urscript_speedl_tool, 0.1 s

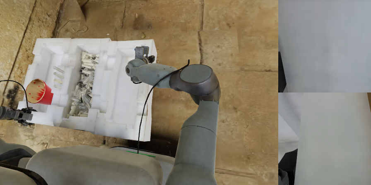R -145 943 487, 9 79 61, 99 1 -16, 55. L -931 949 114, -2 100 -1, -14 -1 -99, 77. Camera 1110, -21 95 25, 98 21 0

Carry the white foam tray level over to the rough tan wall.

speedl(in_tool([0.003, 0.000, 0.001, 0.00, 0.00, 0.00]), a=5) # right
rq_move(217) # right
speedl(in_tool([0.004, -0.011, 0.004, 0.00, 0.00, 0.00]), a=5) # left
rq_move(163) # left
